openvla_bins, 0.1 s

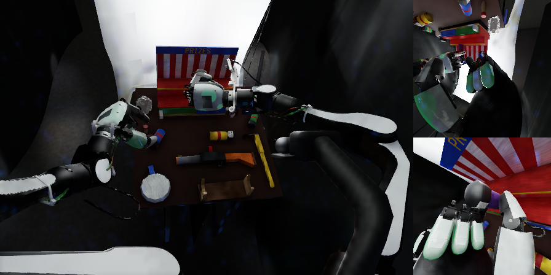R -23 -175 897, -27 -2 96, 95 -18 26, 29, tips 46 98 68, 47 45 73, 21 76 6, 35 73 -11, 48 72 -25. L -162 -23 761, 84 -9 53, -38 -79 48, 51, tips 30 -108 74, 31 -31 78, 20 -73 13, 36 -71 1, 49 -73 -16. Camera 800, 13 -54 -83

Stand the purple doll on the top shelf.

108 121 125 127 132 134 0 128 128 128 128 128 128 128 128 128 128 128 128 128 128 128 128 128 128 128 128 128 150 128 128 128 128 128 128 128 128 128 128 128 128 128 128 128
